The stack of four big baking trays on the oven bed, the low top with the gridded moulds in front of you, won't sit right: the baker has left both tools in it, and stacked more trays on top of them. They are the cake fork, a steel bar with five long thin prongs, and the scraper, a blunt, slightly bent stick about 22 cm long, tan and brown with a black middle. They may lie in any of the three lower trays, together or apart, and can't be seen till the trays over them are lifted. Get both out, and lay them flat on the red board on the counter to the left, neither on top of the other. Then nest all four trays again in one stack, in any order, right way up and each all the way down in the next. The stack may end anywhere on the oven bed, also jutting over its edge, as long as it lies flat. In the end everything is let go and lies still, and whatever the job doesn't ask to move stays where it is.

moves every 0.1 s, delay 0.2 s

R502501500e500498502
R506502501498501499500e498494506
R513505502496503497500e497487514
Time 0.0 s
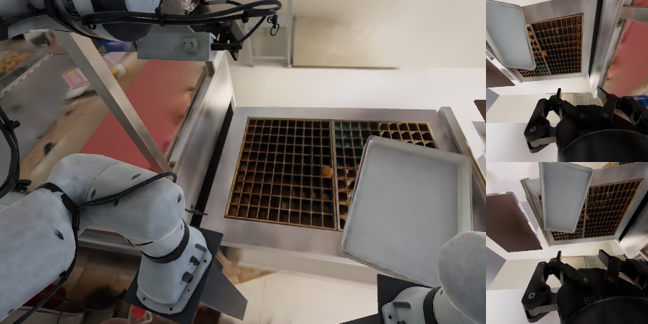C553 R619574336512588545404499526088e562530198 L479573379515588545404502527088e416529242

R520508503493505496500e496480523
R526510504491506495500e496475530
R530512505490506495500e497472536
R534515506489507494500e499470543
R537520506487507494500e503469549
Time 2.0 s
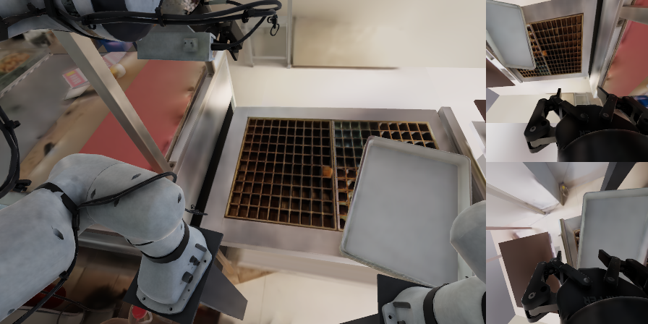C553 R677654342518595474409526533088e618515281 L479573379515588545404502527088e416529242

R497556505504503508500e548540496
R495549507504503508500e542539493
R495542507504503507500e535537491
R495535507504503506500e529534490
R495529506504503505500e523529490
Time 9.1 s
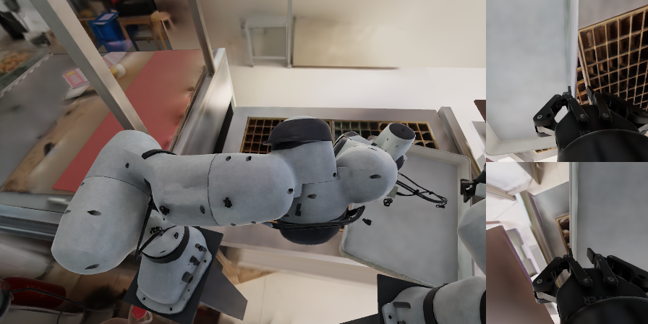C553 R683719348509599493410511543041e656564286 L591720373494599510410490543042e518592304

R507519503501499496500 L498519496
R507512503 L500511498e498505511
R505509502 L500509500e498502513
R503511500 L500510500
R503509501 L500508500500499500500
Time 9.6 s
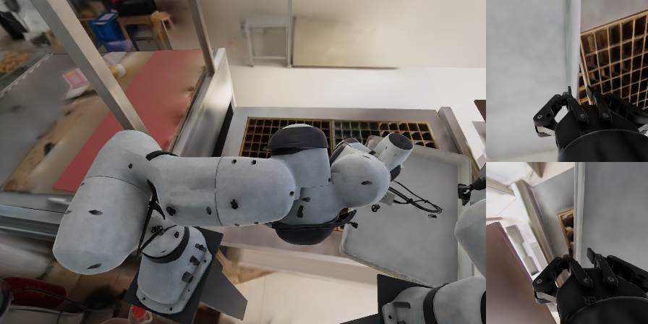C553 R686727348514599495411514543041e656570289 L589729370490599509411487543042e517598306

R503507501 L501507499
R503505501 L501505500
R503506501 L500505501
R503507501 L501506501
R502506501 L501505501e498502511
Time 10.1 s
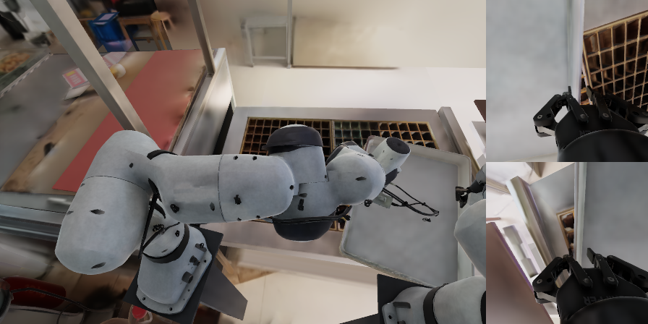C553 R686731348513599495411514543041e656574290 L589733370490599508410487543042e516600309

R502503501500500499460 L501503501500500501460e499500510
R502499501500500499460 L502499502499500500460
R503499500500500499461 L501498500499500500461
R502499500500500499471 L500500499500500500471
R499500501500500500481 L500500500500500500481
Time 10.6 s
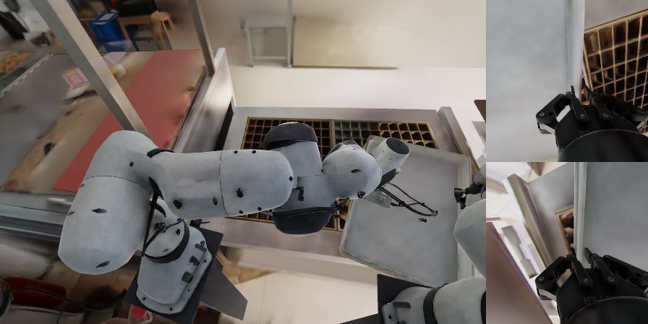C553 R686733348514599495411514543024e656576290 L589735371489599508411487543024e515601312

R496501503500500500488 L499500500500500500485
R496501503500500500488 L499500500500500500485
R496501502500500500488 L499500500500500500485
R497501502
R497501502
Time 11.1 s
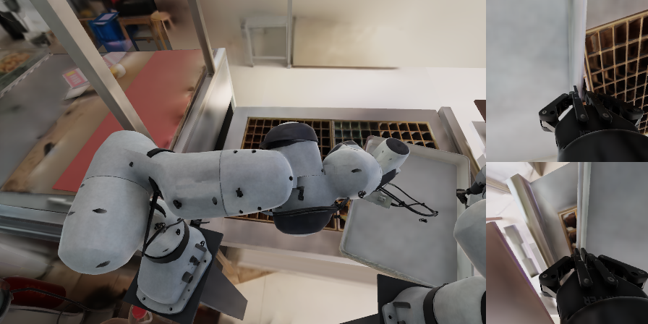C553 R687733348515599495411516543012e656575291 L589735370489599508410487543015e515601312

R497501502
R497501502
R497501502
R497501502
R497501502
R497501502
R497501501
R497501501
R497501502
R497501502
R497501502
R497501502
R497501502
R497501502
R497501501
R497495501 L500494500
R497490502 L500489500
R495476503 L498475501
R495464504 L498465501
R484463506500499500490 L486464501500499500490
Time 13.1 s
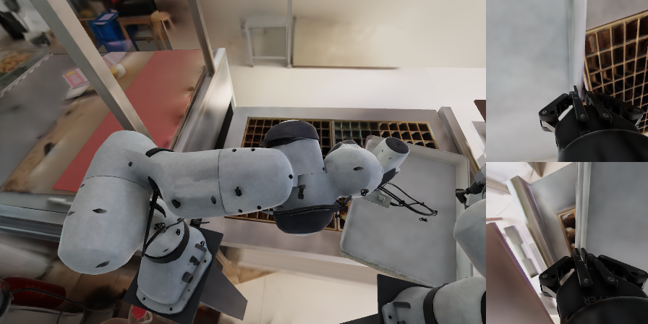C553 R686731348515599495411515543012e656573291 L588733370489599508411487543015e516598311

R473470509 L475470501500498500490
R464484513500498500490 L467484504
R466491514500498500490 L468492505501498498490
R468495512500498500490 L471496504500498498490
R482496507 L485496501
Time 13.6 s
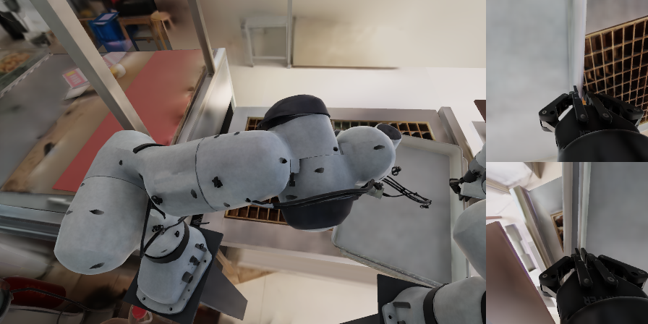C553 R674719353514599496410515541012e652561292 L576721372487599507410485541016e518580306

R482495507500499499490 L486494502500498498490
R477496510500498499490 L481496503
R465498514 L468497506500498499490
R477497511 L481497505
R481496510500499499490 L486496504500498498490
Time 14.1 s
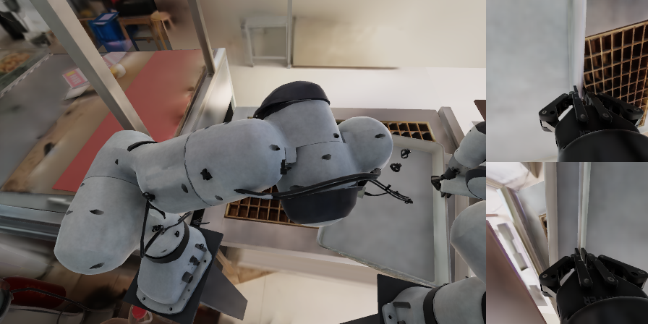C553 R661719357514599496409514538011e649560297 L561721374487599507409486538015e517574306

R477496510500498499490 L481497503500498498490
R464497514 L468497505500497498490
R476497511500498499490 L480496506
R480497510 L485496505
R477497509500498500490 L482496504500498498490
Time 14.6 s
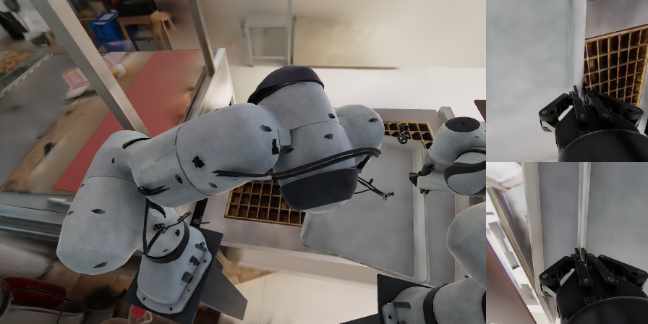C553 R646719362514599496407515535011e644559304 L546721376487599506408486535015e516568309

R465498513 L470497505500497499490
R476498512 L480497506
R480498510500499499490 L485497506
R476498511 L481497504501498498490
R465498515500498500490 L469497506501497498490
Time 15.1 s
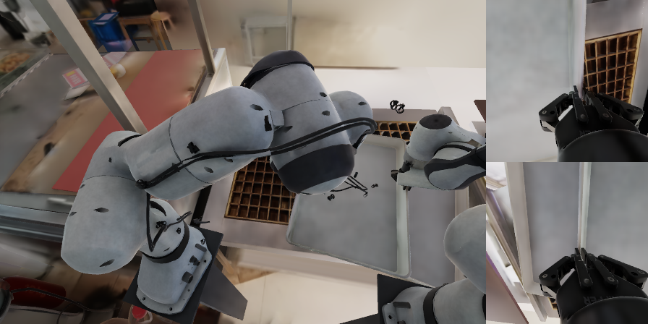C553 R633719367515599496407515532011e639560310 L533721378487599505407486533015e515564314

R475498512 L480497506
R480498511500499499490 L485497507500498498490
R477499511500498500490 L482497506
R465499515 L469498507500497499490
R475498513 L480498507
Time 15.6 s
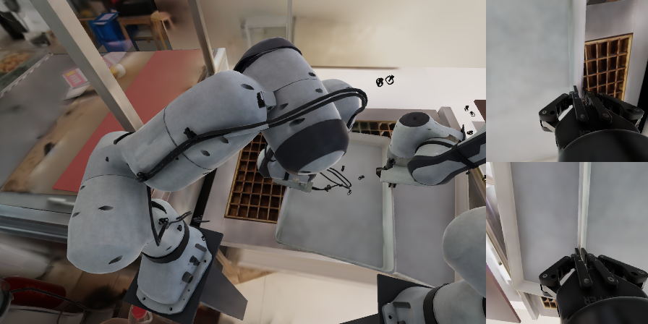C553 R620720371515599496406515530011e635561314 L520721379487599504406486531015e512562320

R479497511500499499490 L484498506
R476498511500498500490 L481497505501498498490
R465499515500497501490 L469497506501497499490
R475498513 L479497508
R479498512 L483498507501498498490e487495523
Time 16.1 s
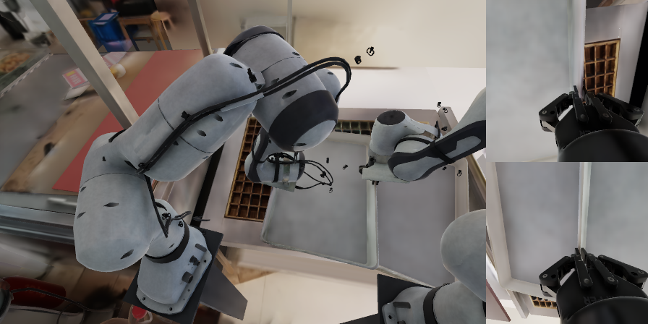C553 R605720376514599496405515527011e630563319 L504722381487599503405486528015e508559329

R476498511500499500490 L480498505501497498490e484495525
R464499515500498500490 L468498507501497499490
R475498513 L478498509
R480500512500498499490 L483500507501498499490
R477502511 L480502505
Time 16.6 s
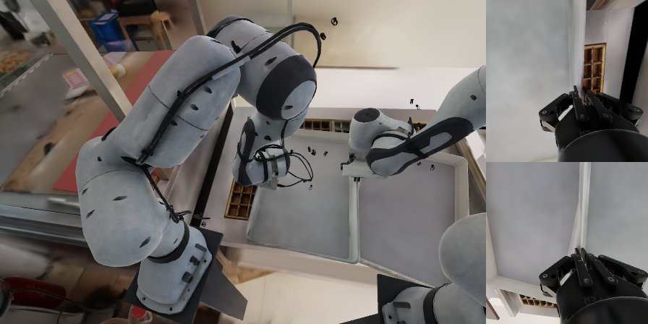C553 R590721381514599496404515524011e623566324 L489722383487599503404486525015e501558342

R466505515500498500490 L469503507501497500490
R475501513 L478503508
R480504512500499499490 L484506507e471506531
R480509510500498500490 L483510505501498499490e463512535
R469515514 L472515506
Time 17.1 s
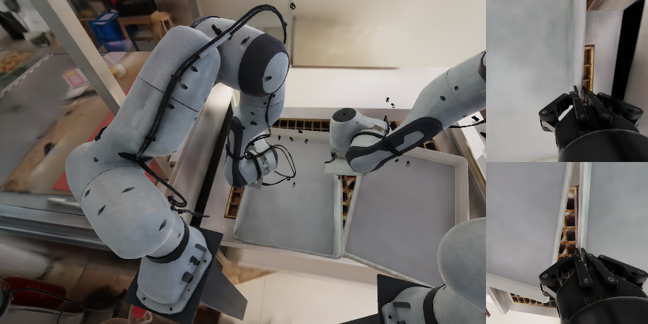C553 R577723386515599496404515521011e616571329 L477724385487599502403487522015e489559356

R476508512 L480510508
R483509511500499499490 L487511507501498499490
R486513510 L489514503
R481517510500498500490 L484517504
R483516510 L486519506501498500490
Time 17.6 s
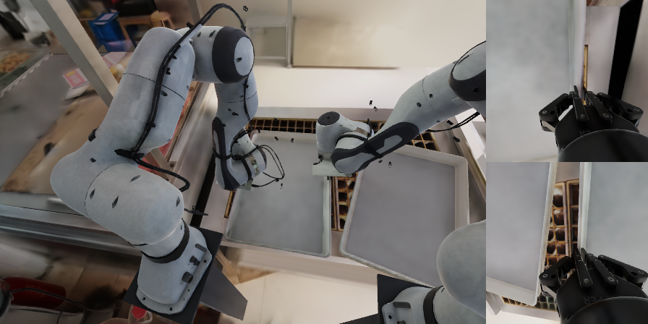C553 R567730389515599496403515519011e609579333 L466730387488599502403487521015e473565369

R493511508 L496515506
R498513505 L502515503
R497509504 L500510501
R496505505 L500507503
R498503505 L501506503
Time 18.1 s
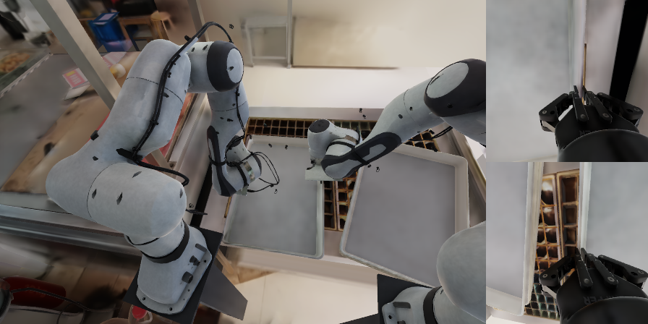C553 R562739391515599496403516518011e604588334 L461739387487599502403487519015e466575374

R499505504 L502508502
R499506504 L502508502
R498504505 L502506503
R498503504 L501505502
R498504503e491500502 L501506502
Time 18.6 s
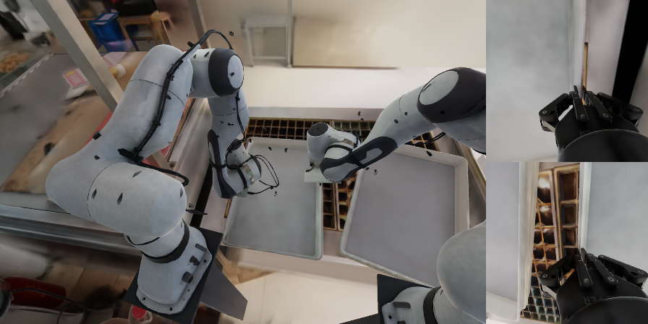C553 R562743391515599496403516518011e603591334 L461743387487599502403487519015e466579375

R498501504e492498502 L501503502
R499498505 L502501503
R498497504 L501499502
R499497503 L502499502
R499497503 L502499502
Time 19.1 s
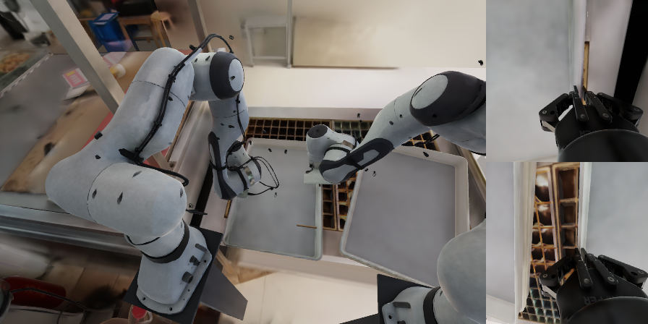C553 R561745391516599496403516518011e601592335 L461745387487599502403487519015e466581375

R499497503 L502499502
R498498502 L501499501
R498498500
R498499500
hold
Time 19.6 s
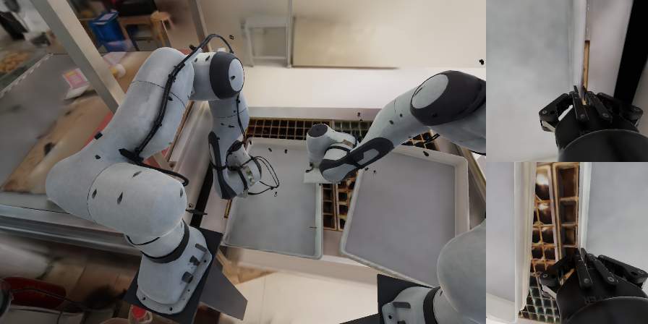C553 R562744392515599497403516518011e601592335 L461745388487599502403487519015e466581375

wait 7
R499499500500500501531 L501500500500500500528
R499499500500500501531 L501500500500500500528
R499499500500500501531 L501500500500500500527
R507503497499500498521 L496501499499499500518
R504503499500500499512 L495501499499499500508
R501502500
